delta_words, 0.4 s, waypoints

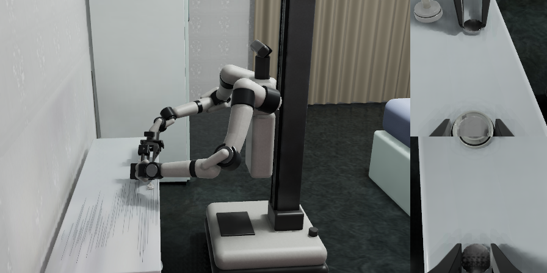R -244 812 1904, -3 68 -74, -100 1 5, 18. L -249 815 1787, 5 45 89, 100 1 -6, 28. Base. Camera 826, 0 34 94, 100 0 0

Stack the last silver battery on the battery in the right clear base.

R up 3 near 1 tipaway 0 close 3 L close 4 B500500500
